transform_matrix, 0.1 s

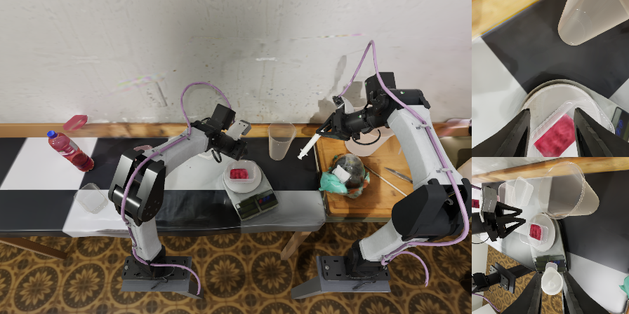R 344 -205 275, 25 64 -73, 13 -77 -62, 15. L 376 41 127, 28 -48 -83, -61 -76 24, 37. Camera -120 44 883, 53 2 -85, 0 -100 -2
right matrix: 0.960 0.133 0.246 0.344 -0.056 -0.770 0.635 -0.205 0.274 -0.624 -0.732 0.275; gripper: 0.015
left matrix: 0.745 -0.607 0.275 0.376 -0.439 -0.758 -0.482 0.041 0.501 0.238 -0.832 0.127; gripper: 0.037

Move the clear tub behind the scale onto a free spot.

right matrix: 0.884 -0.167 0.436 0.372 -0.326 -0.889 0.322 -0.279 0.334 -0.427 -0.840 0.296; gripper: 0.011
left matrix: 0.841 -0.452 0.298 0.413 -0.441 -0.891 -0.109 0.112 0.314 -0.040 -0.948 0.094
